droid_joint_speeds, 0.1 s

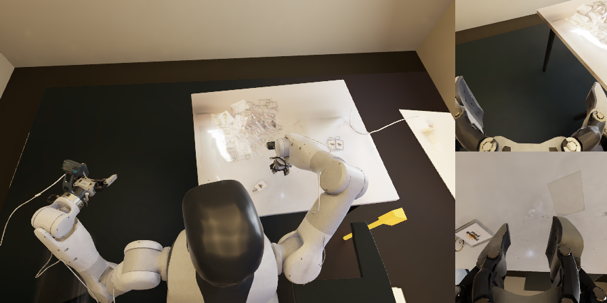R joints 47 -65 -79 -98 61 12 48, 416 -284 41, 0 1 -100, 10 -99 -1, 45. L joints 102 -57 -152 -121 1 -29 -81, 355 447 291, 88 -37 -29, -38 -92 5, 126. Camera -83 -21 1206, 47 -2 -88, -5 -100 -1

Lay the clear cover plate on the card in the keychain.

[-0.24, 0.32, 0.08, 0.45, -1.24, -1.26, 0.24, 0.64, 0.00, 0.00, 0.00, 0.00, 0.00, 0.00, 0.00, 0.00]
